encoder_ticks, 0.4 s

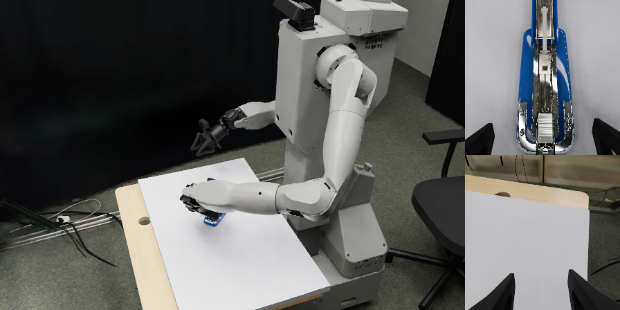R joints 31 -11 1 126 -5 -30 9, 437 -198 136, 88 22 -42, 25 -97 0, 41. L joints 40 40 -65 -84 0 -14 84, 470 94 55, -45 -41 -79, -66 75 -1, 76. Camera 900 1493 1311, -29 -77 -56, -94 35 0
2396,1927,2055,3478,1994,1712,2153,41,2505,2500,1313,1088,2047,1883,3002,76

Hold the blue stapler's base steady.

2390,1859,2095,3476,1997,1687,2219,42,2511,2475,1298,1188,2159,1804,3038,78
